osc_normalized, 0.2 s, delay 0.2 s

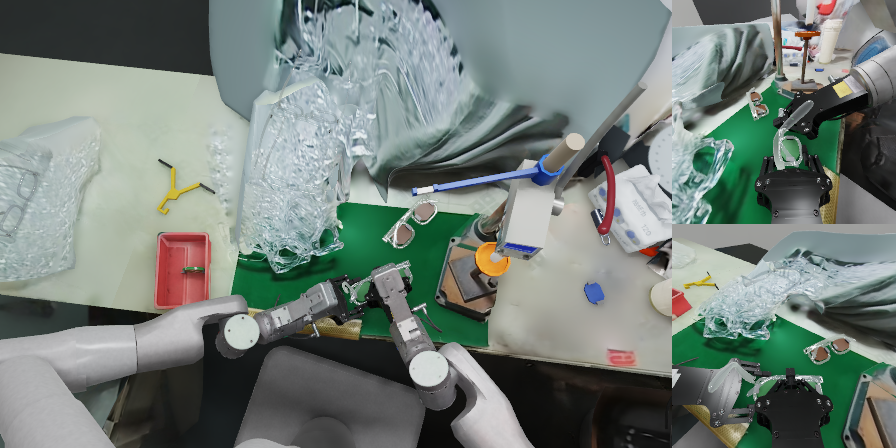R 397 3 43, 67 49 -56, 64 -76 11, 0. L 351 31 16, 59 -70 -41, -77 -64 0, 44. Camera 195 28 1003, 27 8 -96, 30 -96 0

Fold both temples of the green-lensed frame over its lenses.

[-0.073, -0.044, 0.077, 0.000, 0.000, 0.000, 1.00, 0.000, 0.000, 0.000, 0.000, 0.000, 0.000, 1.00]
